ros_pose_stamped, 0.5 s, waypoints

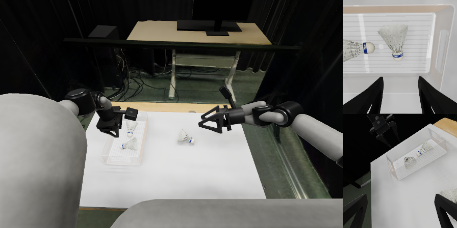R 471 -56 245, 11 94 -33, 84 -27 -48, 83. L 494 274 156, -1 -14 -99, -100 4 0, 43. Base. Camera 65 59 693, 70 0 -71, 0 -100 0
right_pose: {position: {x: 0.4712, y: -0.0563, z: 0.2450}, orientation: {x: -0.731, y: -0.363, z: -0.315, w: 0.485}}
right_gripper: {position: 0.0826}
left_pose: {position: {x: 0.4938, y: 0.2738, z: 0.1560}, orientation: {x: 0.692, y: -0.718, z: 0.049, w: 0.052}}
left_gripper: {position: 0.0431}
base: {forward: 0.0000, left: 0.0000, turn_left: 0.000}

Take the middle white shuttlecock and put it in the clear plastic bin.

finished: true
